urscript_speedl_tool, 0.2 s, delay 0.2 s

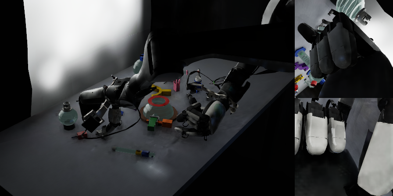R 105 698 1016, -63 76 16, 18 -5 98, 32, tips 43 102 69, 46 45 74, 27 74 5, 40 74 -9, 51 73 -27. L -139 699 1004, 31 87 39, -74 -4 67, 34, tips 35 -103 70, 35 -43 71, 12 -75 5, 24 -76 -10, 38 -77 -26. Camera 737, 0 51 86, 100 0 0

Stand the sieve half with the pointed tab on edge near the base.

speedl(in_tool([0.000, 0.000, 0.000, 0.00, 0.00, 0.00]), a=5) # right
rq_move(155) # right
set_thumb([0.000, 0.000, 0.000]) # right
set_index([0.000, 0.000, 0.000]) # right
set_middle([0.000, 0.000, 0.000]) # right
set_ring([0.000, 0.000, 0.000]) # right
set_little([0.000, 0.000, 0.000]) # right
speedl(in_tool([0.000, -0.001, 0.004, 0.02, -0.04, 0.00]), a=5) # left
rq_move(255) # left
set_thumb([0.006, 0.066, -0.020]) # left
set_index([-0.004, -0.052, -0.020]) # left
set_middle([0.000, 0.000, 0.000]) # left
set_ring([0.000, 0.000, 0.000]) # left
set_little([0.000, 0.000, 0.000]) # left
